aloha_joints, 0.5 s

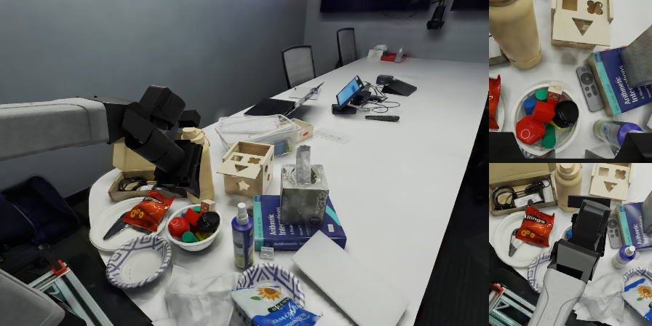R joints 9 78 66 -42 0 -15, 325 41 202, 58 9 -81, 36 -92 15, 35. Camera 60 -347 558, 65 55 -52, 63 -78 -3
[0.161, 1.361, 1.151, -0.726, 0.000, -0.259, 0.47]

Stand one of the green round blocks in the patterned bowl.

[0.225, 1.474, 1.054, -0.724, -0.050, -0.478, 0.48]
